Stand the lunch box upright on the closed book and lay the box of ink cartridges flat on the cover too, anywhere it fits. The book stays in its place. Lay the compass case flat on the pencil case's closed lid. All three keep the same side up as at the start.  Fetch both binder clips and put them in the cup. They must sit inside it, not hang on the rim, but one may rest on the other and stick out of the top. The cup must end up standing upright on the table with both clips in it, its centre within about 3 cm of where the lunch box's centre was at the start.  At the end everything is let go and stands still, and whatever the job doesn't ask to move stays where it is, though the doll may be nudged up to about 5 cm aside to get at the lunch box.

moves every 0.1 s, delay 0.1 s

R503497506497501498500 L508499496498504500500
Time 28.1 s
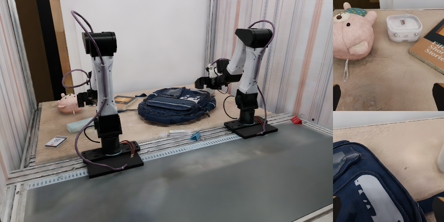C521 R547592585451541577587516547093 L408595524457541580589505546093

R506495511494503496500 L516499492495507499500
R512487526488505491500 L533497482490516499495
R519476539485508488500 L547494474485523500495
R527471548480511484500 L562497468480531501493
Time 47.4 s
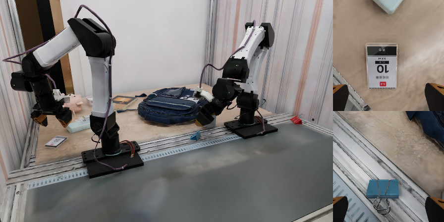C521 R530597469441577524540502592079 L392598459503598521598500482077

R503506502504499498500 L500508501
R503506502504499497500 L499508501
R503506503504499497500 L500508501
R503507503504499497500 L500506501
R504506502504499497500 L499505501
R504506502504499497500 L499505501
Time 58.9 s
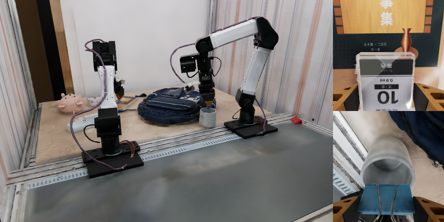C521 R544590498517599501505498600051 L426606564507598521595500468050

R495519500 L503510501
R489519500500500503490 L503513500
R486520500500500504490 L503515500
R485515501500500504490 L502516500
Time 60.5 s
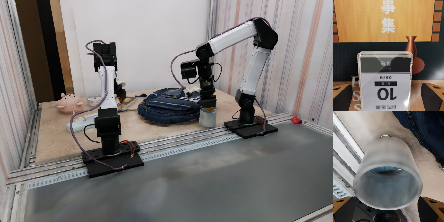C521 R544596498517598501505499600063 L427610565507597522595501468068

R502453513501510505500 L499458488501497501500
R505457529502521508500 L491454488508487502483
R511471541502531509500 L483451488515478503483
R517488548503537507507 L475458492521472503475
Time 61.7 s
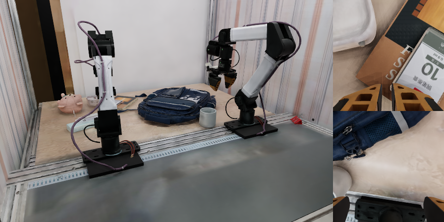C521 R565582533496600508589500546075 L414608559481582554595503530005

R538498541517539508500 L482501517514492502500
R543497536518538506500 L486502512509495502500
R545496534519538505500 L488501506506496502500
R549496528519538503500 L489497503505497502500
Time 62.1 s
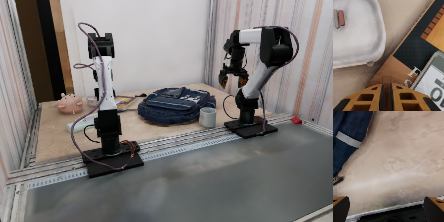C521 R580582540498598521600501504075 L412609562478577560594501534005

R552496525519538501500 L490497501504497501500
R555495520519539498500 L490497501503497501500
R558495517518539496500 L490497501503497501500
R562495512517539493500 L490497501503497501500
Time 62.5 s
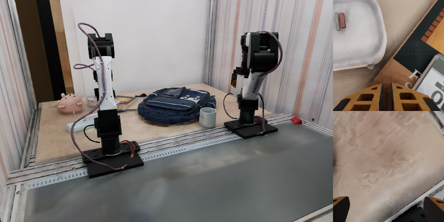C521 R596583541508595530593504463075 L412609563477576561594501534005

R566496508515540491500 L490497501503498501500
R569496501513541488500 L490497501503498502500
R572495495511541486500 L491497500503498502500
R573495486510542484500 L491497501503498502500
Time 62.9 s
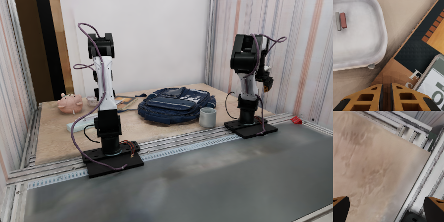C521 R613585538525593529569504428075 L412609563477576561594500535005

R573494479508543483500 L491498500503498501500
R570495469506543482500 L491498500502498501500
R569493463505543481500 L491497500502498501500
R565497455503543481500 L491498500502498501500
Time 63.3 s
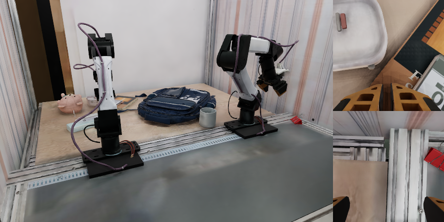C521 R631587527543589515533501406075 L412609563477576561594500535005

R561500450501542481500 L491498500502498502500
R553513460501533483500 L491497500502498501500
R547523470500525485500 L491498500502498501500
R540523486501515486500 L491498500502498501500
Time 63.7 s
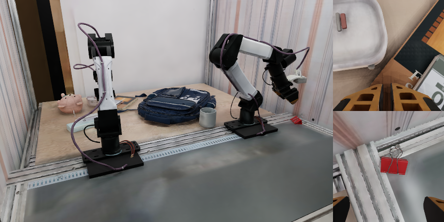C521 R641595512550587497498497400075 L412609563477576561594500535005

R537516496501509485500 L491498500502498501500
R534500501502506484500 L491497500502498501500
R532490501502505484500 L491497500502498501500
R528486501502505486500 L492498500502498501500
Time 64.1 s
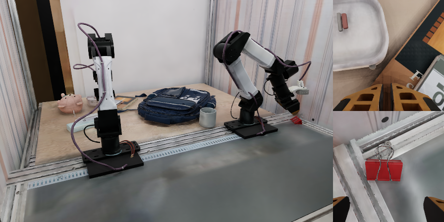C521 R644602511551586495495497400075 L411609562477576561594500535005

R524488499501505488500 L494498501502499501500
R521490498501505490500 L495498501502499501500
R520490497500505490500 L495497501502499501500
R519491497500505491500 L495498501502499501500
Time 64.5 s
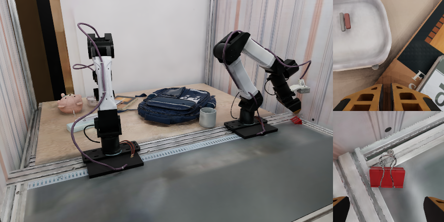C521 R646601512553585495494498400075 L411609562477576561594500535005

R519491497500505491500 L495498501502499501500
R519491497500505491500 L495498501502499501500
R519491497500505491500 L495498501502499501500
R519490497500505491500 L495497501502499501500
R519491497500505491500 L495498501
R519490497500505490500 L496499500
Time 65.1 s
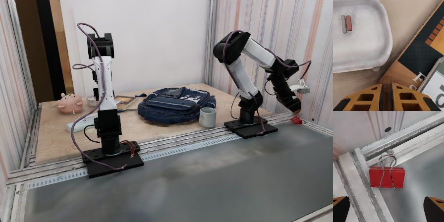C521 R646601512553585495494498400075 L410609563476575561593500536005

R519490497500505490500 L497499500
R519490497500505491500 L498499500
R519491497500505491500 L498500499
R518491497500505491500
R518490497500505491500 L498500499
R518490497500505491500 L498499500
R519490497500505491500 L498499500
R519490497500505491500 L498499500
R518490497500505491500
R519490497500505491500
R518490497500505491500
R518490497500505491500
R518490497500505491500
R518490497500505491500
R525494497500504491500 L497499505
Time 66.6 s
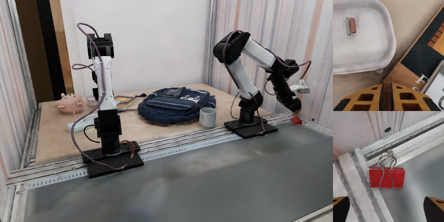C521 R646601512553584495494498400075 L410609563476575562593500536005

R530498498501502491500 L495498510
R532505500501500492500 L494497517
R532510503501498492500 L495494523
R527513506502496492500 L497493525
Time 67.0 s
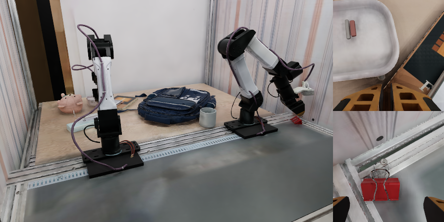C521 R651604510554584491490497401075 L408609565475574562593500537005

R524515507502496492500 L499495523
R521513508503496491500 L500499521
R520510508503496491500 L500500519497500500500
R519502508503497491500 L500501519497500499500
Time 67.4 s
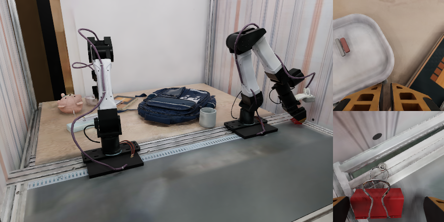C521 R653613509554584491490495401075 L406608574474572564593501537005

R518496508503497492500 L500501519497500499500
R516492508503497493500 L499500519497500499500
R513493507503497494500 L499500518496500499500
R511494506503497495500 L499501517496500499500
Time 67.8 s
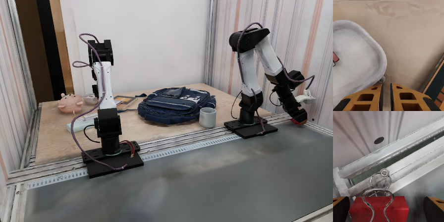C521 R655613510556583492490497401075 L403608581474572564593501537005

R511494506502497495500 L498502515496500498500
R510495506502497495500 L501503507496500498500
R510495506502497495500 L503503501496500498500
R510495506502497495500 L505496496496501498500
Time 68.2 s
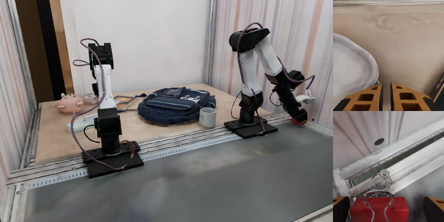C521 R655613510556582492490497401075 L402608586474572564593501537005

R509495506502497496500 L505487496496501498500
R509495506502497496500 L502470493496505499523
R509495506502497496500 L499453491496508499523
R509495506502497496500 L488448488495520499540
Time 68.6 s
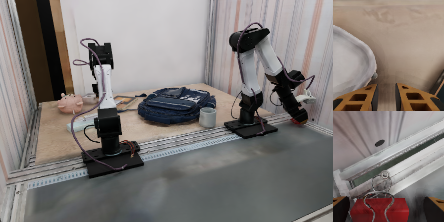C521 R655613510556582492490497401075 L402608584475576560593502536026

R509495506502497496500 L477444486496530499540
R509495506502497496500 L473450486498536499540
R508496505502497496500 L477464485499538498533
R507497504501498497500 L499493489497531497520
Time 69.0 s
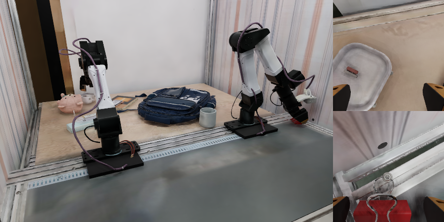C521 R656612511558581494492499400075 L386592581486574565599505516086

R504498502 L516521493494524495507
R502499501 L530531495492518494500
L528521498494513494500
R502499501 L524505499497510495500
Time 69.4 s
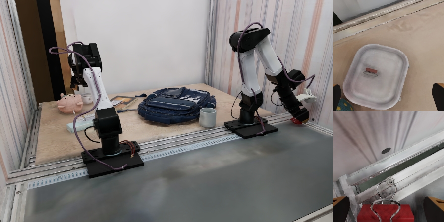C521 R657612511559581495493499400075 L385597579496577563600504502092

R502499501 L521498501499508496500
R502499501 L520497501499507496500
L519497501499507496500
L519497501499507496500
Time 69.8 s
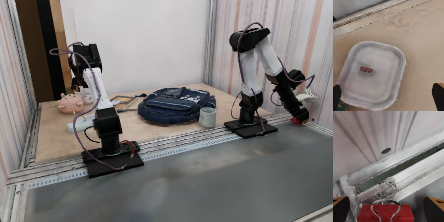C521 R657612511559581495493499400075 L385598579497577563600504501092

L519497501499507496500
L519497500499507496500
L519498500499507497500
L516497501499505497500
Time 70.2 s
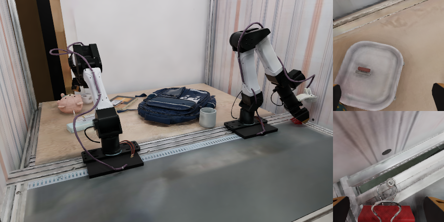C521 R657612511559580495493499400075 L386598579499577563600503499092

L514497501499505498500
L513497500499504497500
L512497500499504498500
L512496500499504498500
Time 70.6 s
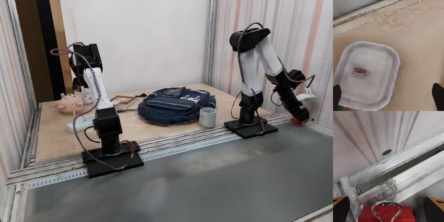C521 R657612511559580495493499400075 L387598579499578563600502498092

L512497501499504498500
L511496501499504498500
L511496501500504498500
L511496501500504498500
L511498501500504498500
L511498501499504498500
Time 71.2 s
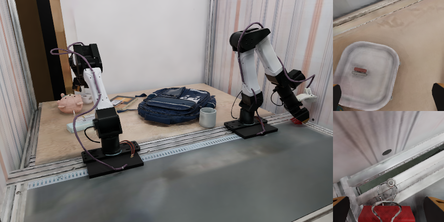C521 R657612511559580495493499400075 L387597579500578563600502498092

L511498501499503498500
L511498501499503498500
L511498501500503498500
L511498501500503498500
L511498501500503498500
L511498501499503498500
L511498501499503498500
L510498500499503498500
L509498500500503498500
L508498500500503498500
L508498500500503498500
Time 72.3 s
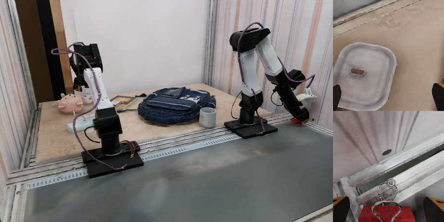C521 R657612511559580495493499400075 L388597579500578563600502497092

L507498499499502498500
L507498499499502498500
L507498499
L507498499
L507498499
L507498499
L506497500
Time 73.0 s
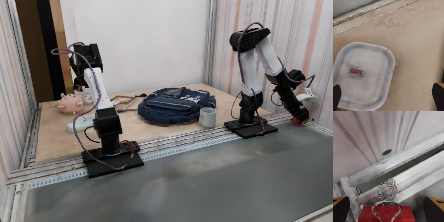C521 R657612511559580495493499400075 L389598579501578562600501496092

L504496501
L502497501
hold
hold
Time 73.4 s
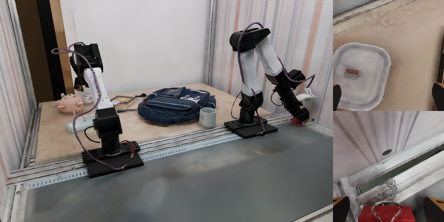C521 R657612511559580495493499400075 L390597579503578562600500495092

hold
R497501500 L496500503502504501500
R494503500 L491500505504507502500
R491505501 L481501509508512504500
R489506500 L473504511511515505500
R489506499 L471510508510513505500
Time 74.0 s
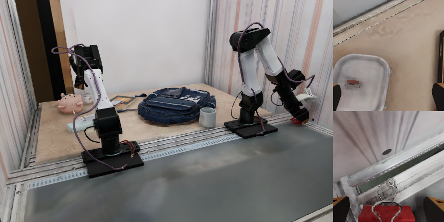C521 R657612512559580495493499400075 L389596582507575566599503487092

R492503499 L474513505508510504500
R495500499 L485509504505507503500
R496500499 L492501506505505502500
R496500498 L496497505504503502500
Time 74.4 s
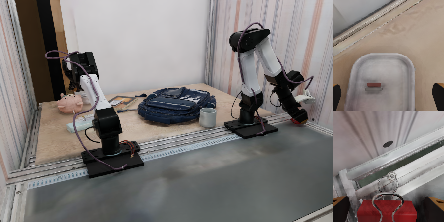C521 R656613512558581495494499400075 L382600583510571570597507478092

R496500498 L497497502503501501500
R496500498 L496500501
R496500498 L496500501
R496500498 L496500501
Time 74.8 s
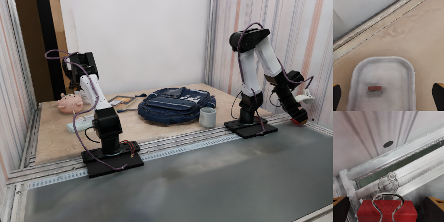C521 R656613512559581495494499400075 L382599583511570570597508477092

R496501498 L496500501
R497501499 L496500501
R499501498 L496500501
L495500501
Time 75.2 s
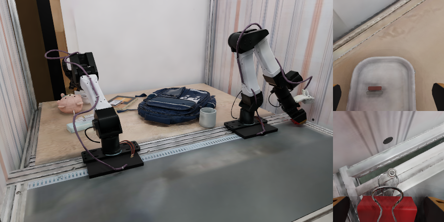C521 R655613512559581496494499400075 L382599583511570570597508477092

R500500498 L496500501
R500500498 L496500501
R500500498 L496500501
R500500498 L496500501
R500500497 L496500501
R500500497 L496500501
R500500498 L496500501
R499500498 L496500501
R499500498 L495500501
R499500498 L496500501
R499500498 L496500501
R499500498 L496500501
R499501498 L495500501
R499501497 L496500501
R499501498499500500464 L494505502
R499501498499500500464 L493511503
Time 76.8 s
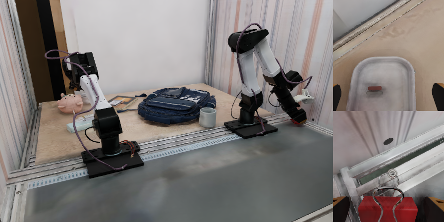C521 R655613512559580496493500400059 L382599583511570570597508477092

R498492498499500500481 L492516504
R496483497499500500489 L491522505
R492462497499500500489 L491525506
R487446497498501502489 L491523506
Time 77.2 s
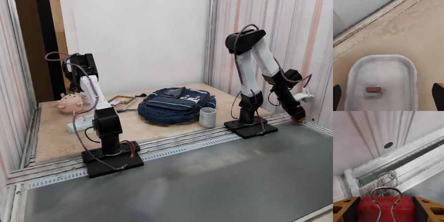C521 R654608512562578497493501400051 L382604583512571569597507477092

R482432503498497504490 L492514506503500502500
R473430506497495508490 L493511504
R458456522495484514490 L493507503
R448480538494473517490 L493503503503499501500
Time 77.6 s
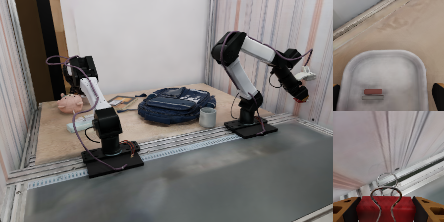C521 R653581518568573504501504400051 L381607584512571569597507476092

R439502545493465519490 L493502504503499501500
R438507546493462518490 L493502504503499501500
R438503542494461515490 L493502503503499501500
R437498540495459512490 L493502503503499501500
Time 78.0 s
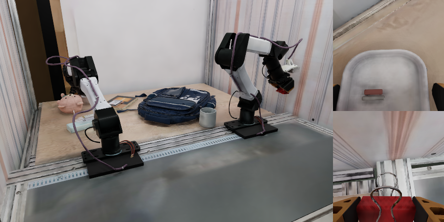C521 R635582534551583523539501408051 L381607584512571569597507476092

R435497532495459511490 L493502503503499501500
R433496526494459510490 L493502503
R429496519493459511490 L493503503
R426496513492458511490 L495504502
